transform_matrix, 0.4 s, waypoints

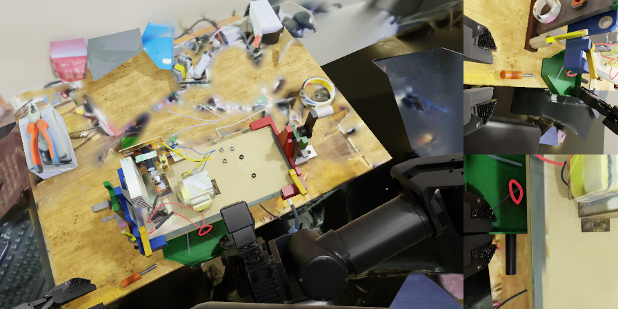R 295 -12 22, 49 9 -87, 16 -99 -1, 3. L 228 306 55, 27 -76 -59, -94 -33 0, 31. Camera 157 24 823, 40 -9 -91, -21 -98 0
right matrix: 0.857 0.159 0.491 0.295 0.132 -0.987 0.088 -0.012 0.499 -0.011 -0.867 0.022; gripper: 0.003
left matrix: 0.193 -0.944 0.268 0.228 -0.563 -0.330 -0.758 0.306 0.804 -0.005 -0.595 0.055; gripper: 0.031

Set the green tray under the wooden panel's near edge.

right matrix: 0.856 0.170 0.489 0.311 0.128 -0.985 0.119 -0.076 0.502 -0.039 -0.864 0.029; gripper: 0.000
left matrix: 0.192 -0.944 0.268 0.227 -0.563 -0.329 -0.758 0.306 0.804 -0.005 -0.595 0.055
